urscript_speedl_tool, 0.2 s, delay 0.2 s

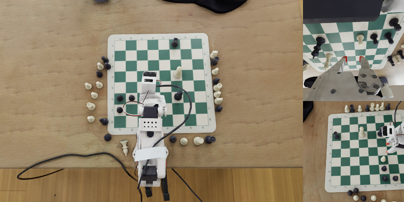R -3 627 147, 1 90 44, -100 -1 5, 25. Camera 715, 1 98 21, 100 -1 0

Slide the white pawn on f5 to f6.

speedl(in_tool([-0.005, -0.037, -0.005, 0.16, -0.06, 0.32]), a=5)
rq_move(197)
